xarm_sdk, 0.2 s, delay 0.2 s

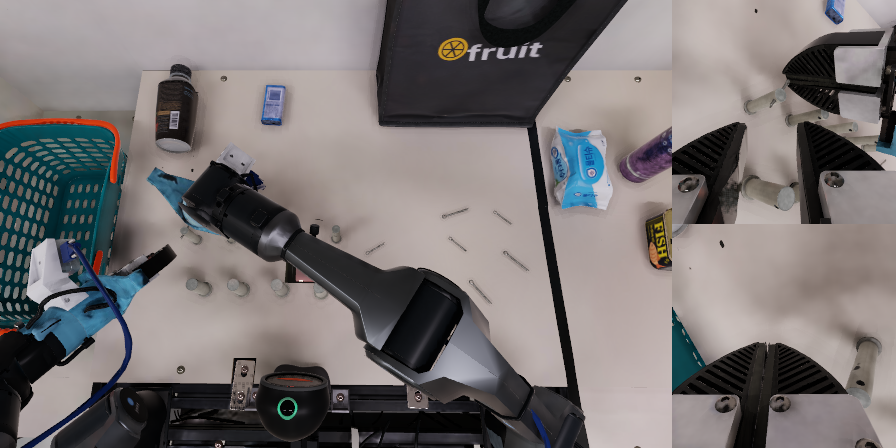R 316 216 63, 23 43 -88, -43 -76 -48, 0. L 231 254 95, 69 -35 -64, 15 -79 60, 32. Camera 107 -24 691, 29 1 -96, 1 -100 -1
right.set_servo_cartesian([315.8, 215.7, 62.9, -151.1, 0.4, -29.1])
right.set_gripper_position(0)
left.set_servo_cartesian([231.2, 253.5, 95.5, 136.7, -29.1, 35.6])
left.set_gripper_position(285)

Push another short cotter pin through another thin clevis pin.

right.set_servo_cartesian([333.6, 186.1, 91.0, -152.7, -3.4, -22.7])
left.set_servo_cartesian([224.9, 254.7, 83.1, 141.6, -29.5, 26.7])
left.set_gripper_position(294)
